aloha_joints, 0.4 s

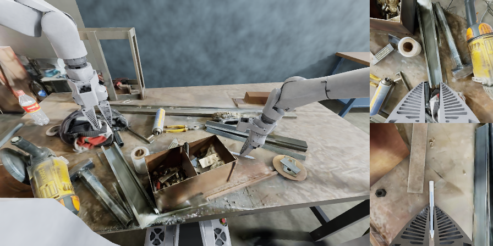R joints 9 -53 -125 -90 47 -36 37, 274 -272 17, 6 16 -98, 94 -33 1, 7. L joints -53 55 153 -93 -5 -36 -61, 241 350 234, 5 3 -100, -50 87 0, 34. Base. Camera -222 24 620, 78 0 -63, 0 -100 1
[-0.917, 0.960, 2.667, -1.631, -0.079, -0.632, -1.068, 0.28, 0.164, -0.931, -2.181, -1.569, 0.827, -0.628, 0.651, 0.06, 0.000, 0.000, 0.000]

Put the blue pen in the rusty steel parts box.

[-0.917, 0.960, 2.667, -1.631, -0.079, -0.632, -1.068, 0.29, 0.194, -0.953, -2.187, -1.612, 0.829, -0.639, 0.666, 0.00, 0.000, 0.000, 0.000]
